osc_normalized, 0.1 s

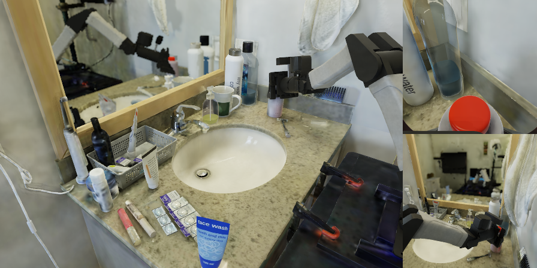R 507 -403 85, 74 -58 -33, -62 -78 0, 59. Camera 122 578 495, 53 -68 -50, -79 -61 -1

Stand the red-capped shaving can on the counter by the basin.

[-0.009, 0.048, 0.116, -0.028, -0.033, 0.012, 0.50]
